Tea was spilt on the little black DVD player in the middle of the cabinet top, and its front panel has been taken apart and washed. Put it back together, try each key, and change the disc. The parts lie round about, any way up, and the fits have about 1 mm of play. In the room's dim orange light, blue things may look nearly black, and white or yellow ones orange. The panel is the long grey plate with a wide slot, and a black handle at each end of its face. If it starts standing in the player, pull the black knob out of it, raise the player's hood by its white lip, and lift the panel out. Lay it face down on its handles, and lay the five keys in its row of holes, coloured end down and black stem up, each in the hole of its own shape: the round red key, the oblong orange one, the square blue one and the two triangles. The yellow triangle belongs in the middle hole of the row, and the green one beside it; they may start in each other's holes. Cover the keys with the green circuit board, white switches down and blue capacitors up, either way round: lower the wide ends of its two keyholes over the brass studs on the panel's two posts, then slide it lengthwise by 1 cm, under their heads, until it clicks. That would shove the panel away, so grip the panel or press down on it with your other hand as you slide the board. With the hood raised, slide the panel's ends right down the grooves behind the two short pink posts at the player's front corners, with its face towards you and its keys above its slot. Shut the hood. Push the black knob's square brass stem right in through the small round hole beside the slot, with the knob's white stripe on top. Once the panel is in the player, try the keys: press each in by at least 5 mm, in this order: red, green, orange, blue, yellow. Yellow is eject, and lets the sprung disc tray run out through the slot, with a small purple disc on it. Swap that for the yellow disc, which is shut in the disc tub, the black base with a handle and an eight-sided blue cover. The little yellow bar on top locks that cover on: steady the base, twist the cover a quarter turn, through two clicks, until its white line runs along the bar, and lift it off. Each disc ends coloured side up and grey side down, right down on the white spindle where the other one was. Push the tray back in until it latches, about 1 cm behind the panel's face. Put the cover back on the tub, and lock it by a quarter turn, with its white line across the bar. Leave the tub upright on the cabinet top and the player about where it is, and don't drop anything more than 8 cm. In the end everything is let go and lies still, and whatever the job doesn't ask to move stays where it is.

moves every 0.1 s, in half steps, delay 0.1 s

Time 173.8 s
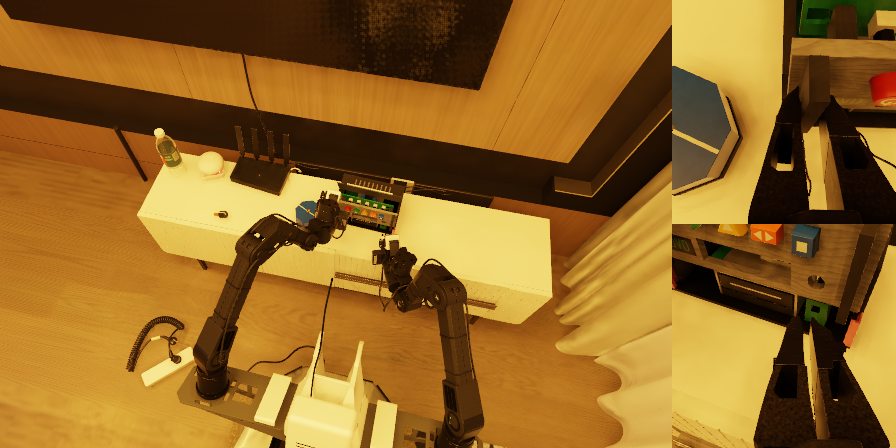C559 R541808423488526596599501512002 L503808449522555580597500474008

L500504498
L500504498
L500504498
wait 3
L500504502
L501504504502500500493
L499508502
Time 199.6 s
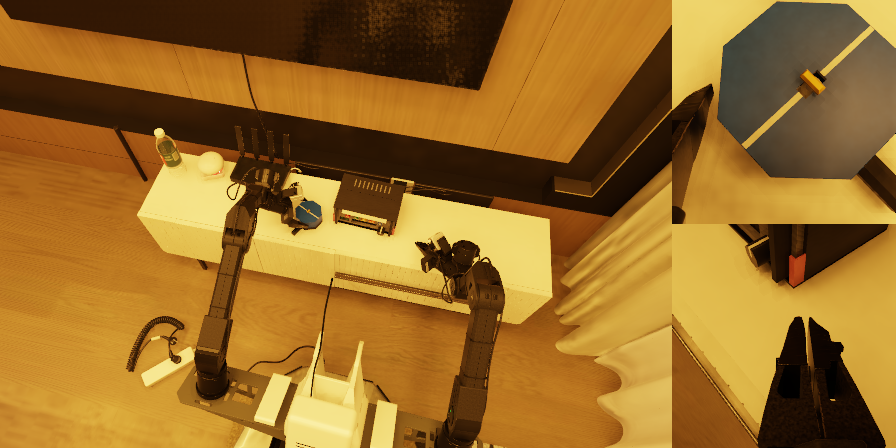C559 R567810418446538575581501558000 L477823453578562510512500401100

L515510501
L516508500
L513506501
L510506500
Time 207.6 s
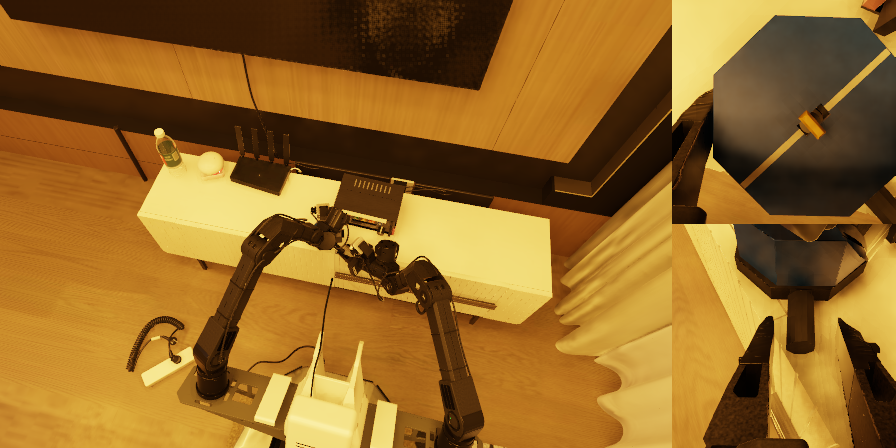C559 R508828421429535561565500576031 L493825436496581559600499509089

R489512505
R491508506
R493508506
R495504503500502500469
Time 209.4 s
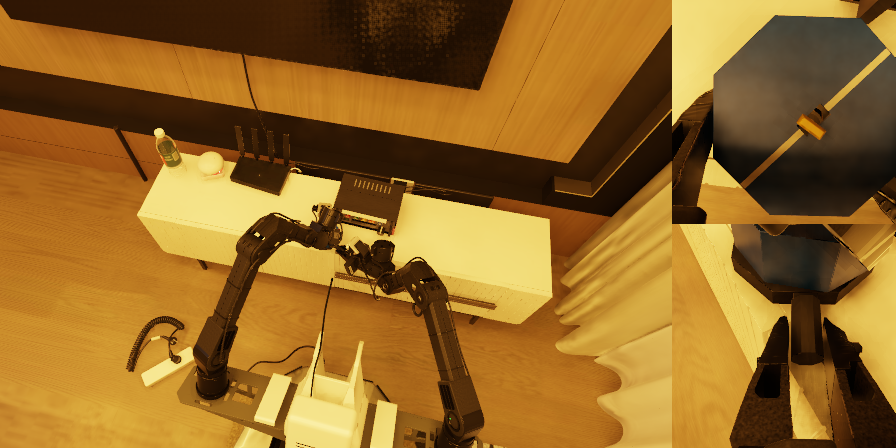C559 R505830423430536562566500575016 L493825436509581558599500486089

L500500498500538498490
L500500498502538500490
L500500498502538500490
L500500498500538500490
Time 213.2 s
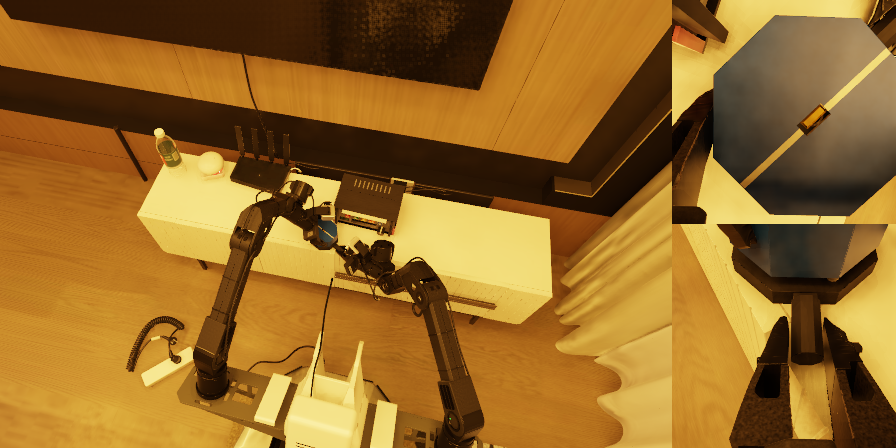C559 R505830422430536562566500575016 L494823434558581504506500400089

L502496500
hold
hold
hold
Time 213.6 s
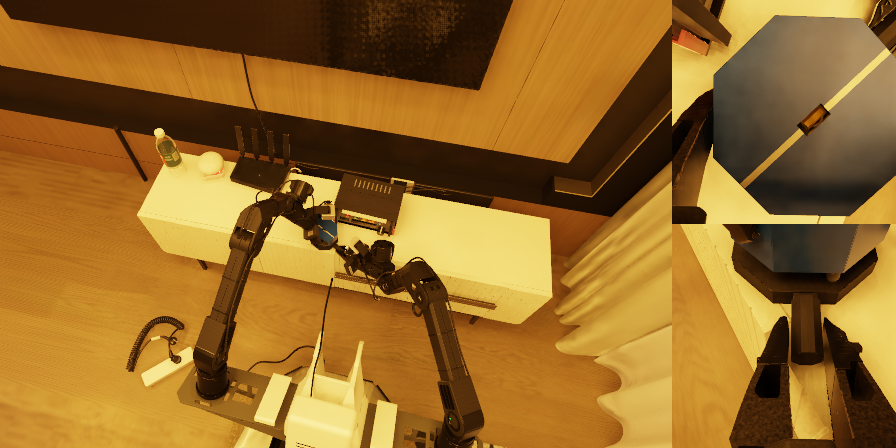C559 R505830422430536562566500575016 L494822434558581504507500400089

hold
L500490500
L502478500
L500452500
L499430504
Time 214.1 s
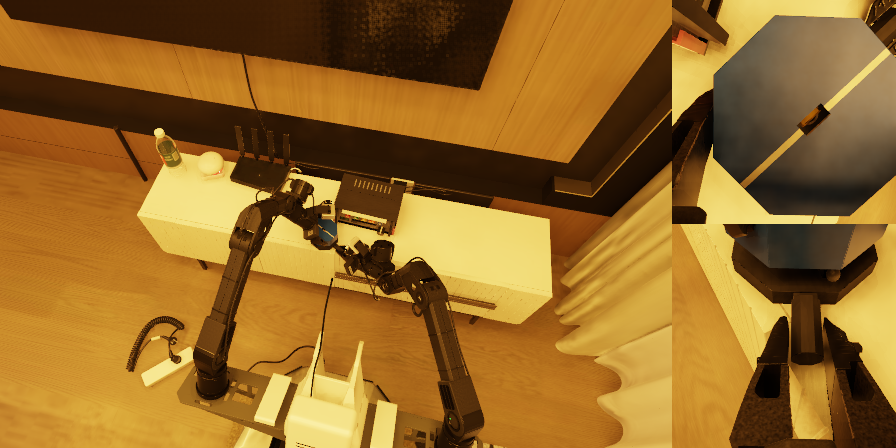C559 R505830422430536562566500575016 L494820433558581503507499400089

L475432514501490498490
L452446524502478500490
L444460522500478502490
L433484522500474502490
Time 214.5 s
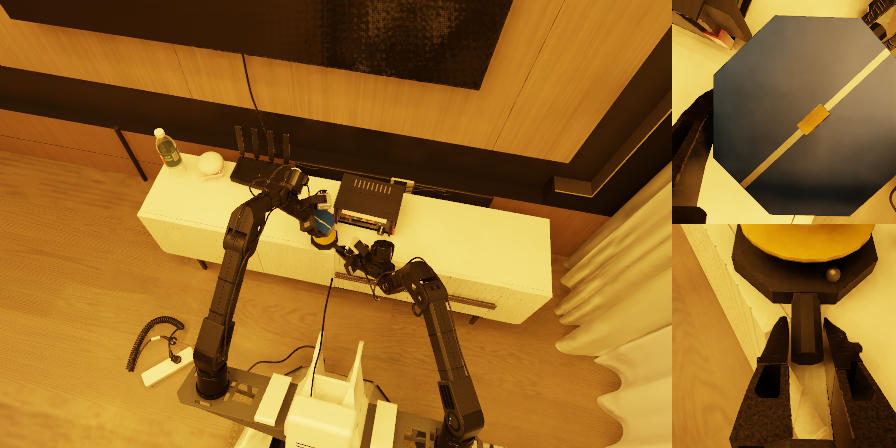C559 R505830422430536562566500575016 L490808435558581508514500401089

L427498522500470500490
L438506515499476502490
L438512517499476502490
L433514522500472500490
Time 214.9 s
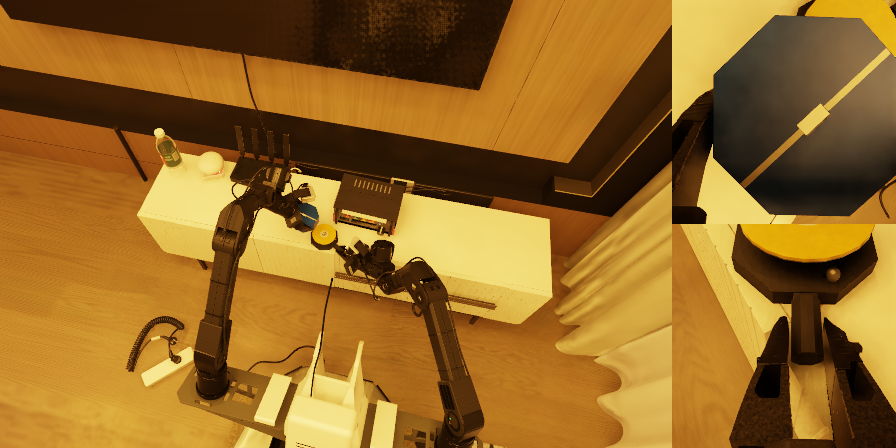C559 R505830422430536562566500575016 L477807440555582518532500405089

L440516516500476500490
R500500500500500500514 L440528515500478500490
R500500500500500500514 L444542516501478498490
R500500500500500500512 L446550513500478498490
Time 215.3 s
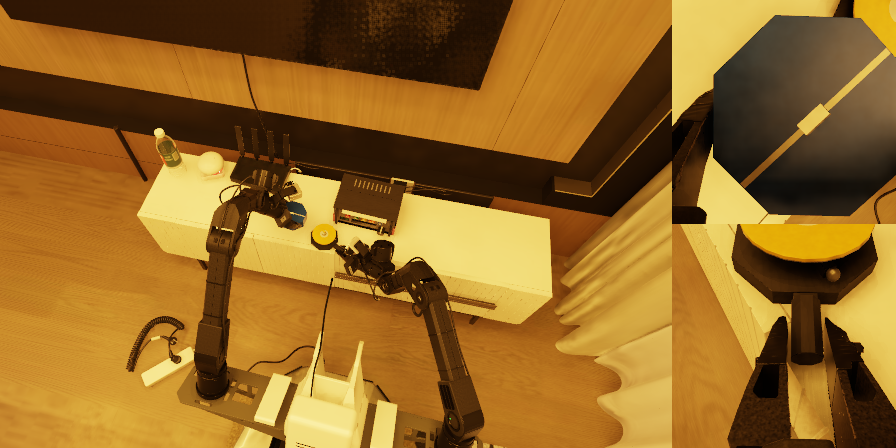C559 R505830422430536562566500575022 L467810443552581528547500412089

R517480492500504500500 L459562508498486500490
R531462482500506500500 L478574501498492500490
R527464485 L487560499
R518462508504518499500 L495546495
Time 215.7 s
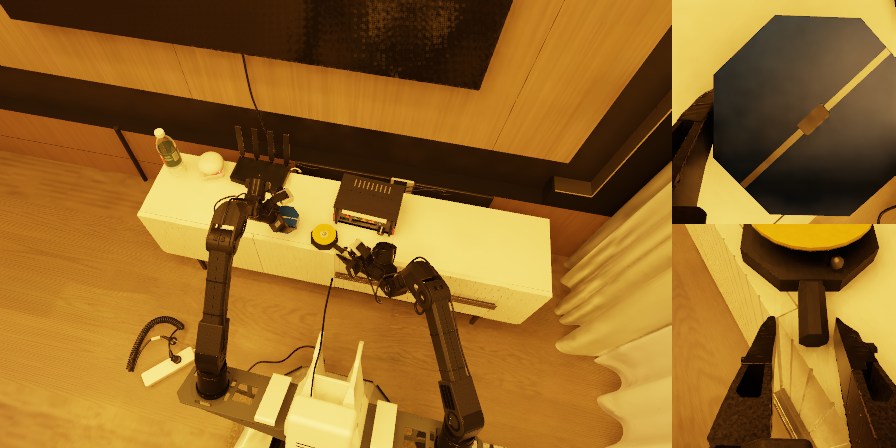C559 R508827419431537562567502574029 L461823445550581531555498417089

R515470519501532498500 L500534500
R503476520500536498500 L500524500
R493476520502534500500 L500520498
R492480525504532501471 L498512499500500500514
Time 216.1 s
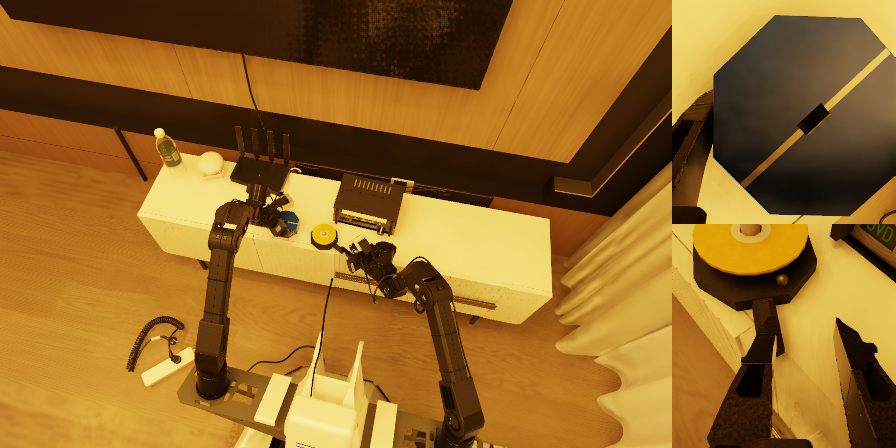C559 R512823424447539576582500557029 L460827445550581532555499417089

R492482527504534501471 L498506500500500500513
R490490527504534501484 L496504499500500500511
R487492524504534501500 L498504499
R488494526505534503500
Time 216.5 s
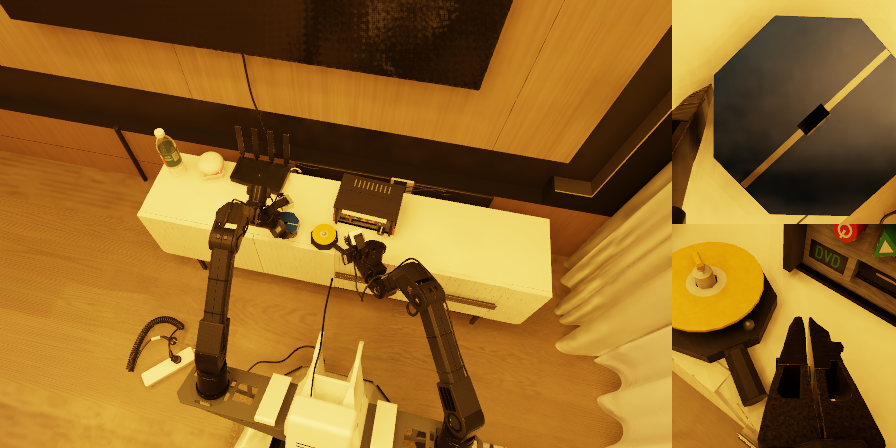C559 R512820430469536588594498534000 L460828445550581532556499417100

R488494526507532502500
R487498515504518501500
R488502511504516501500
R496500515504522501500
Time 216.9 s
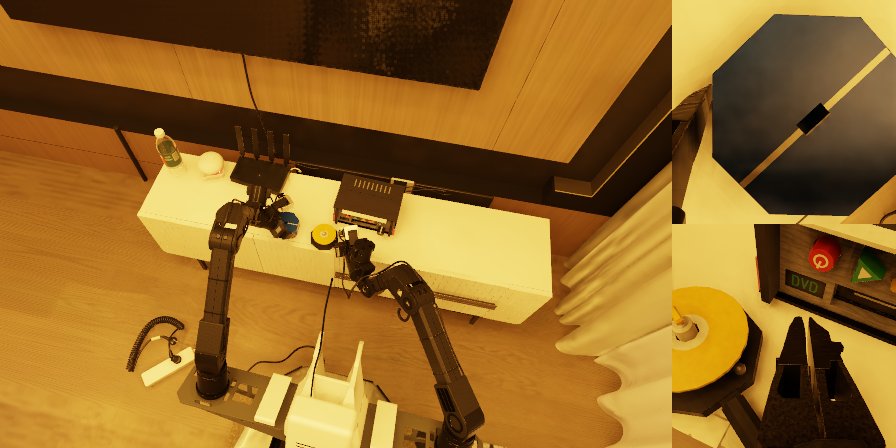C559 R512818434486533593599498515000 L460828445550581532556499417100

R492500516505522503500
R489500513505516503500
R490502511504514501500
R492504510504516501500
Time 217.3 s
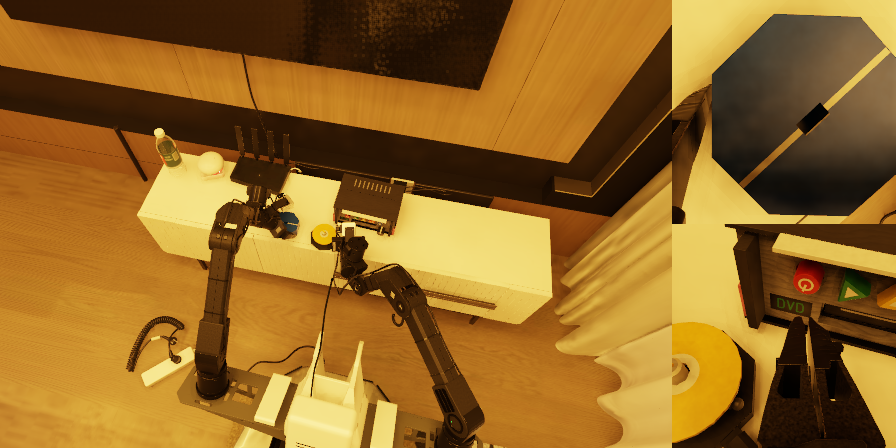C559 R512816438499529596600500501000 L460828445550581532555499417100

R493502512504516501500
R491504506502510500500
R494506499
R495506497
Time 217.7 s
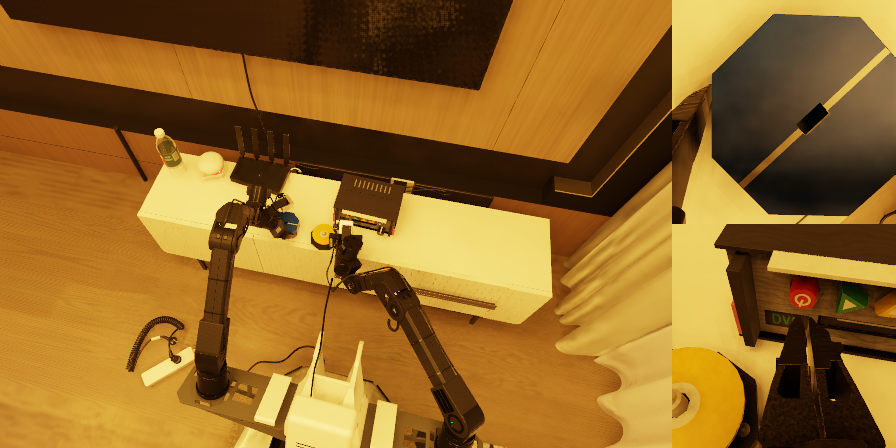C559 R511816440508526596600501492000 L460828445550581532555499417100

R498504499
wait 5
R501500512
R506500523
R507500519
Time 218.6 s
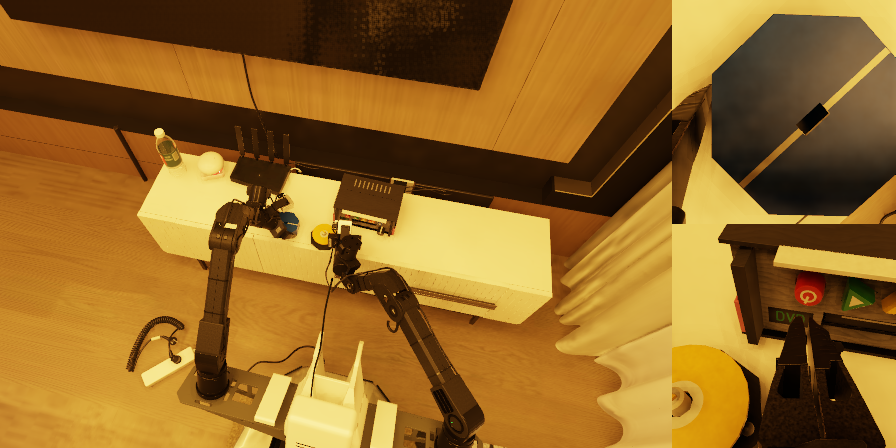C559 R510816441508527596600500492000 L460828445550581532555499417100

R509502519
R507506519
R509504520
R508502517
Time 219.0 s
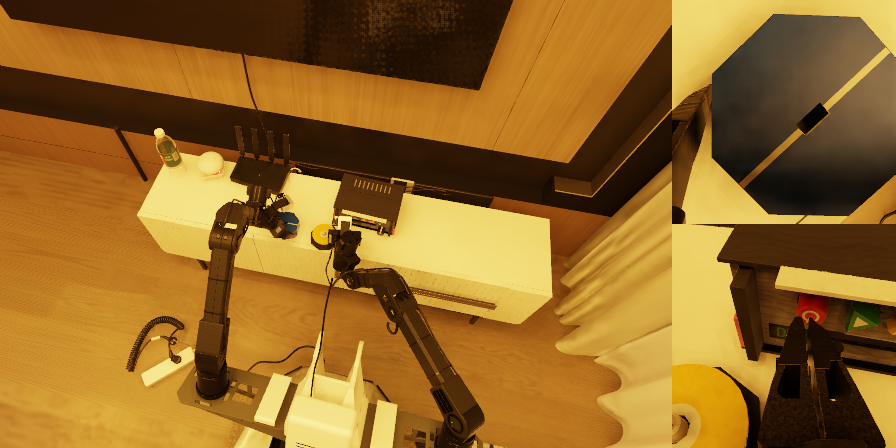C559 R511816444508527596600500492000 L460828445550581532555499417100

R508504515
R507504513
R507504513
R507504511
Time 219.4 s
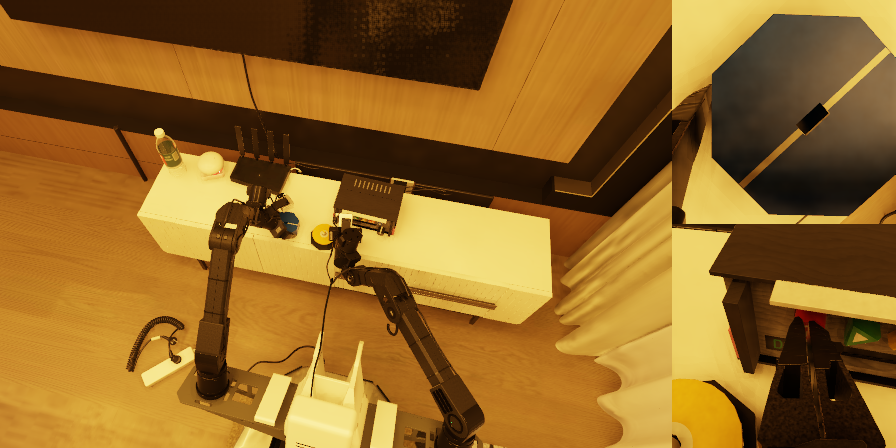C559 R511816446508527596600500492000 L460828445550581532555499417100

R507502511
R506502509
R508502506
R507502504
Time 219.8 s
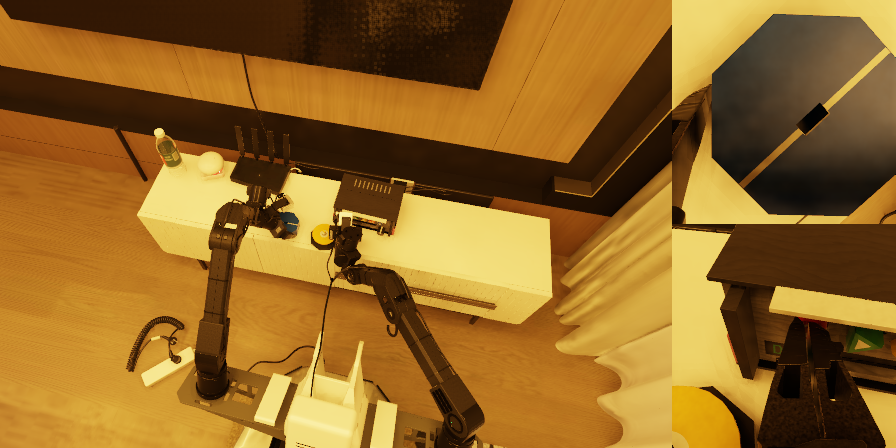C559 R511816447508527596600500492000 L460828445550581532555499417100

R507502502
R507500502
R507502504
R505500503
R505500503
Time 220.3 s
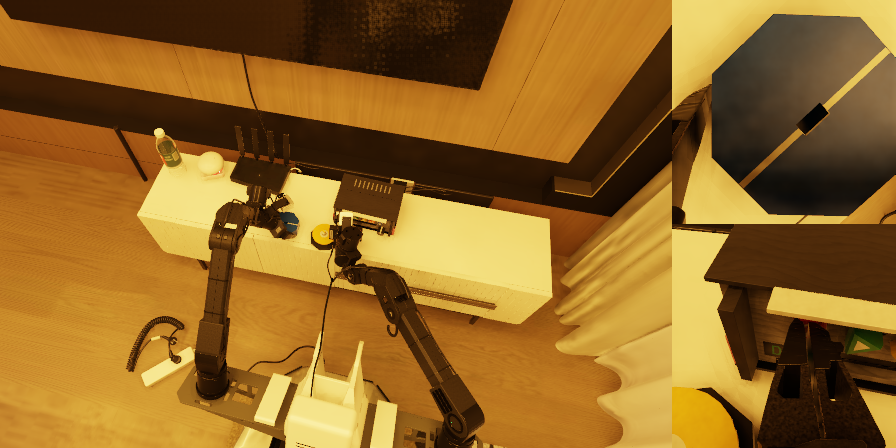C559 R512816448508527596600500492000 L460828445550581532555499417100

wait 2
R501498496 L484476492
R498496492502502501500 L468452485
R496498493 L471456491
R493494489 L469456489504496499500
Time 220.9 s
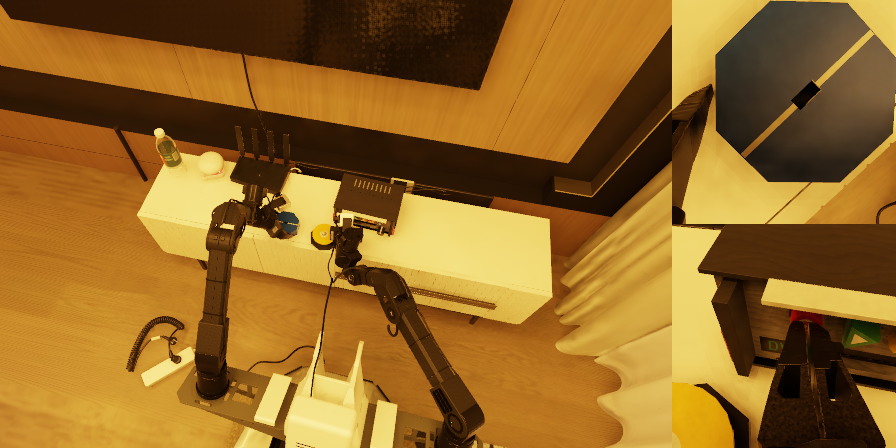C559 R512817447508526596600500492000 L457822444550580533555500417100

R492494483 L463454476501494498500
R492496483 L468460479
R489494482 L501462477511488493500
R486492477 L534468461515480486500
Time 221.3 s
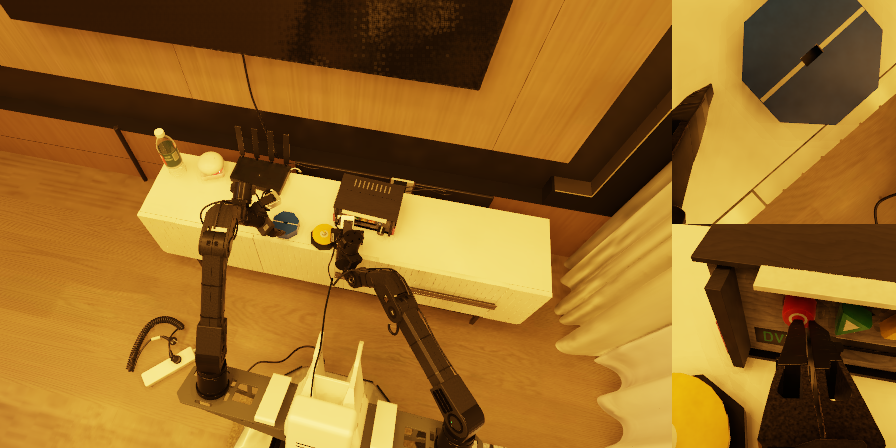C559 R513818445509526596600500491000 L452815440550578537559501419100

R485492481 L534482461509488487500
R490494484 L544490469508492490500
R499494486 L558500476508488490500
R501494485 L568502467508490490500
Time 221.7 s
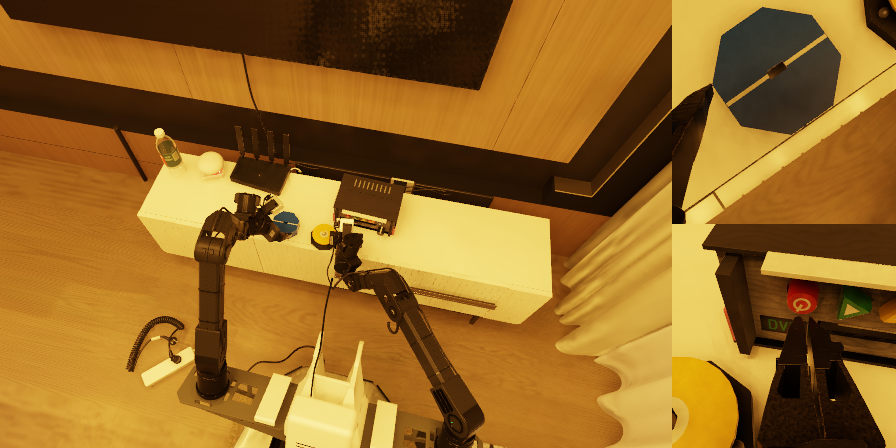C559 R512818442509526596600501491000 L459812435551571548567502426100

R507494488 L573504470508492490500
R513492493 L572510474506492490500
R515492494 L572512476504494491500
R510494498 L545512483501496496500
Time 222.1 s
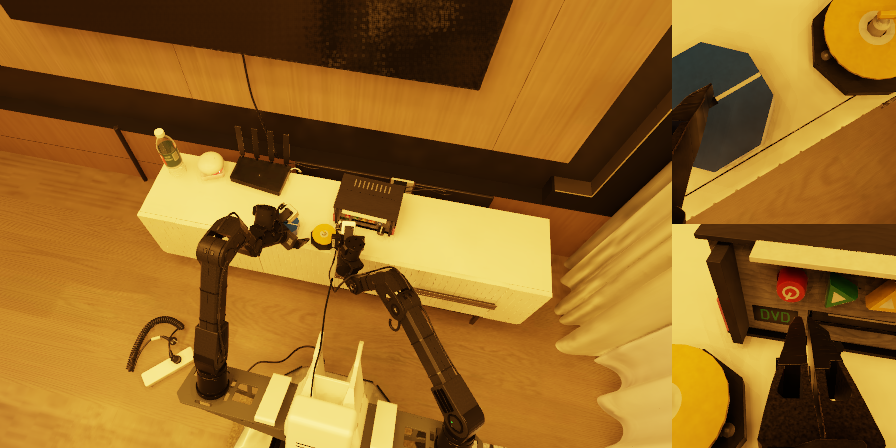C559 R514817440508526596600501491000 L474813430552564556573501432100

R508494500 L536510489501498496500
R504496499 L534510494
R504496499 L535512494501498498500
R502496500 L533510492
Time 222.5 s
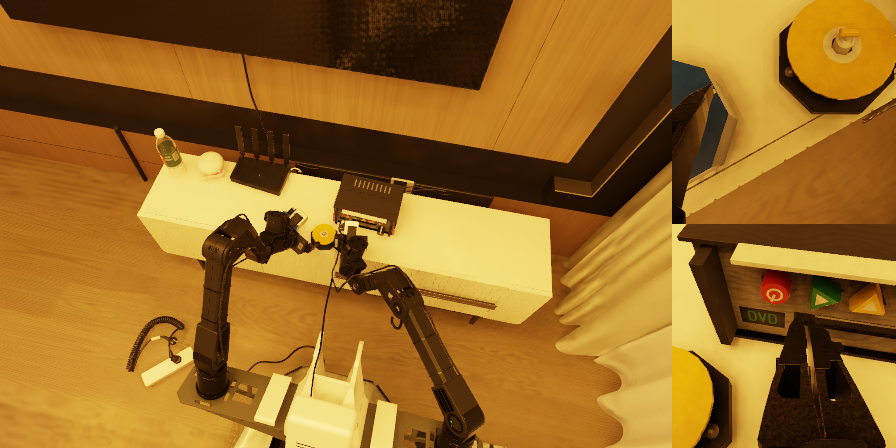C559 R516817440509526596600500491000 L480814429552563558574501432100

R502496501 L526506496501498498500
R500496500 L520504497
R500496500 L518504498
R500496498 L518504498500498498500
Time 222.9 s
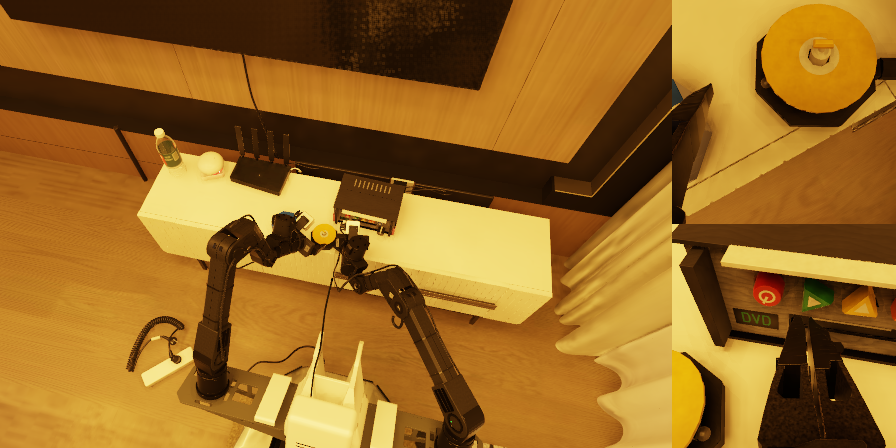C559 R517817440509526596600500491000 L484816428552562558574501433100

R500496498 L516504498
R500498502 L510502500
R503500503 L504498501
L501498504
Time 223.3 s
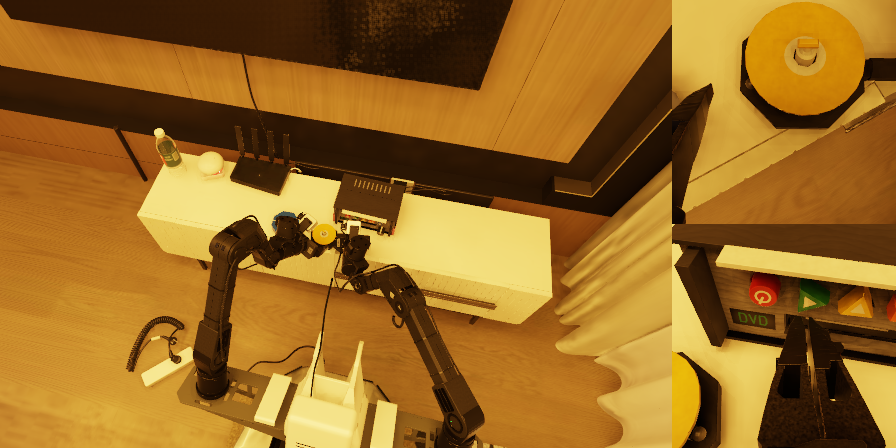C559 R518817440509526596600500491000 L486817427552562558574500433100

L501498504
R496496499 L501496504
R494496499 L501496504
R496496499
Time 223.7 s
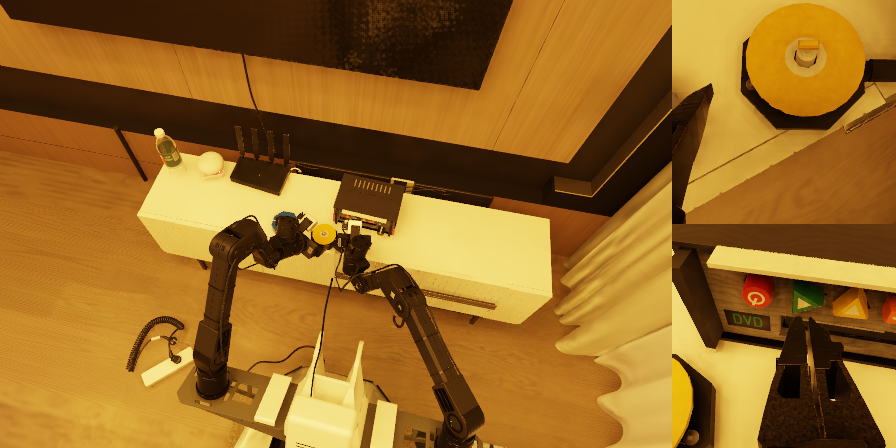C559 R518817441509526596600500491000 L486817427552562558575500433100

R496498499
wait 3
R501500504
R502502508
R503502512
R503502514
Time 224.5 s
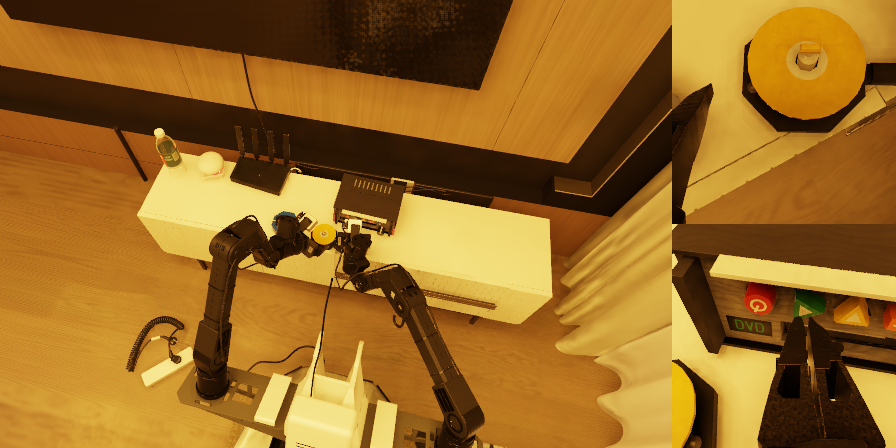C559 R518816442508526596600501491000 L486816428552562559575500434100

R505504513
R505506513
R505506511
R504506509
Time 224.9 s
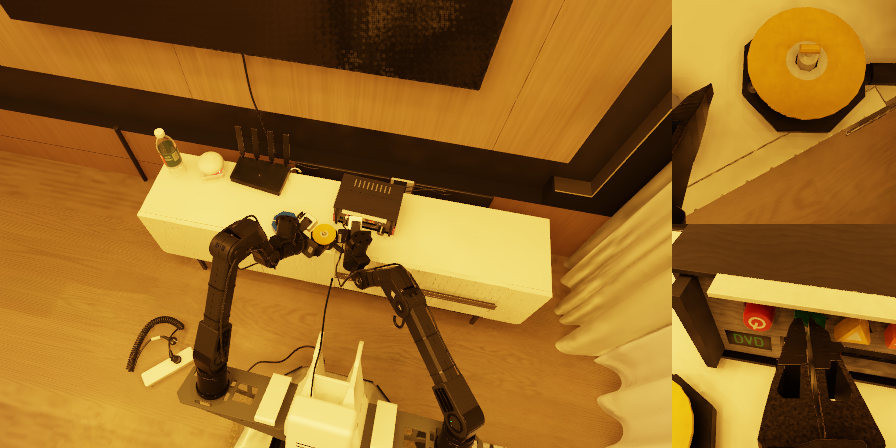C559 R519815444508525596600501491000 L486816428552562559575500434100

R504506509
R504506507
R503506505
R505506503
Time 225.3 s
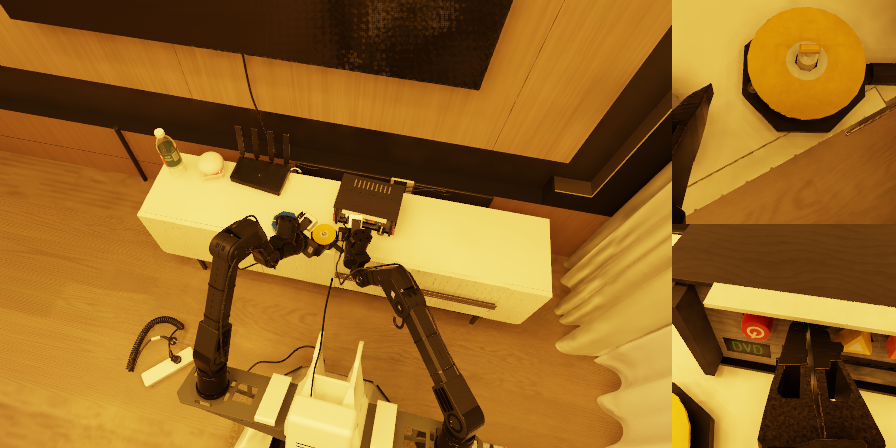C559 R519815446508525596600501491000 L486816428552562559575500434100

R504506501
R502506501
R504506501
R502506501
R502506500
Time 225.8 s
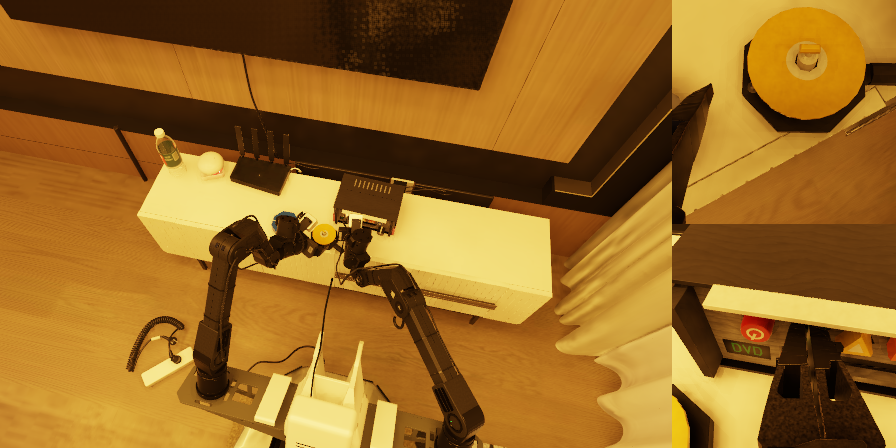C559 R519816446508525596600501491000 L486816428552562559575500434100

R502506500
R502504500
hold
hold
hold
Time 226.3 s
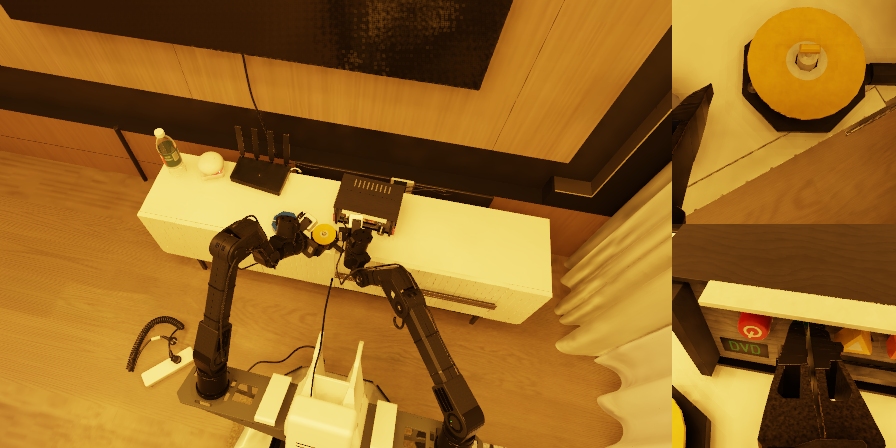C559 R519816446508525596600501491000 L486816428552562559575500434100

hold
R499496496
R498494492
R495494487
R491492481
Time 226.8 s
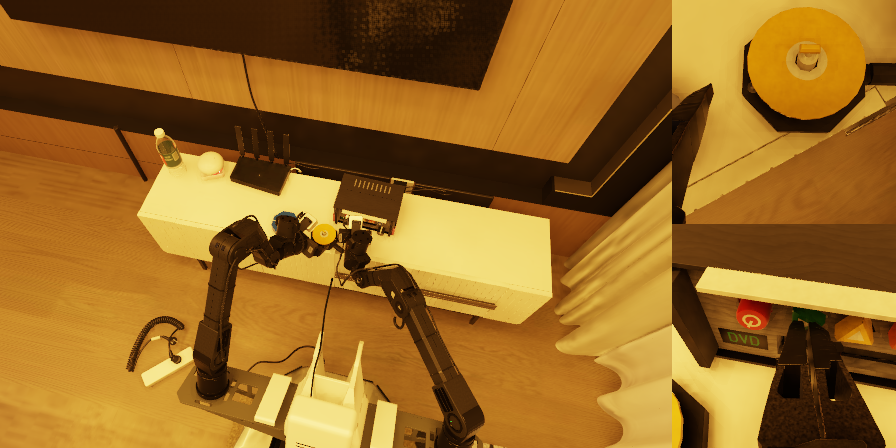C559 R519818445508527596600500492000 L486816428552562559575500434100

R495486479
R496486476
R509488477
R522488478
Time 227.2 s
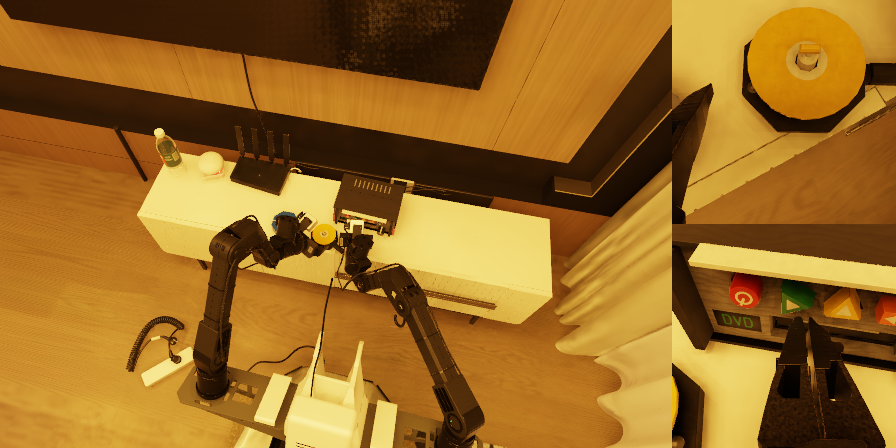C559 R520818441509527596600500491000 L486816428552562559575500434100

R537486483
R545486489
R536486497
R527486502
